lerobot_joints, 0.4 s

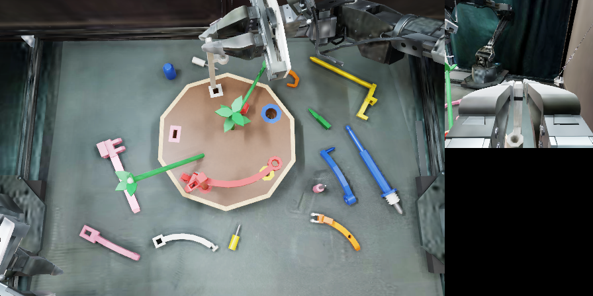R joints -49 24 10 -69 -68 48, 272 30 247, -20 98 5, 98 19 5, 9. L joints -18 -45 45 -2 59 4, -76 249 217, -20 -47 -86, 93 -37 -1, 24. Camera 2 5 718, 22 1 -98, -1 -100 -1
{"right_j1.pos": -49.2, "right_j2.pos": 23.8, "right_j3.pos": 10.1, "right_j4.pos": -68.5, "right_j5.pos": -67.7, "right_j6.pos": 48.3, "right_grip.pos": 14, "left_j1.pos": -17.8, "left_j2.pos": -44.8, "left_j3.pos": 45.3, "left_j4.pos": -2.4, "left_j5.pos": 58.9, "left_j6.pos": 3.8, "left_grip.pos": 37}

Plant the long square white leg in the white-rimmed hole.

{"right_j1.pos": -49.5, "right_j2.pos": 23.4, "right_j3.pos": 11.1, "right_j4.pos": -67.7, "right_j5.pos": -67.6, "right_j6.pos": 48.3, "right_grip.pos": 0, "left_j1.pos": -17.4, "left_j2.pos": -44.0, "left_j3.pos": 45.7, "left_j4.pos": -2.9, "left_j5.pos": 58.5, "left_j6.pos": 4.3, "left_grip.pos": 38}
